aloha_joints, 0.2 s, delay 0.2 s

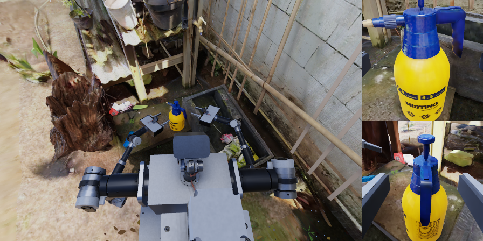R joints 116 -77 -106 -86 73 51 -51, 574 -87 335, 55 80 -25, 83 -57 0, 51. L joints -86 -85 117 -112 -33 35 30, 567 138 270, 68 -69 -26, -71 -70 0, 82. Camera -198 40 1450, 53 -2 -85, -4 -100 0
[-1.492, -1.488, 2.034, -1.957, -0.577, 0.616, 0.530, 1.00, 2.032, -1.337, -1.857, -1.506, 1.268, 0.890, -0.893, 0.62]

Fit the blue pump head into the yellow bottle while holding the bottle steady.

done
